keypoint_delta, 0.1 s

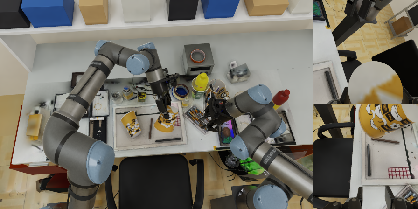R 210 985 359, -52 85 -4, -8 0 100, 36. L 55 969 394, 32 64 -70, -26 -66 -71, 71. Camera 1220, 0 91 42, 100 0 0

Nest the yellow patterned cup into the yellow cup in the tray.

R500500500500500504501500495 L479537488540457512486431424
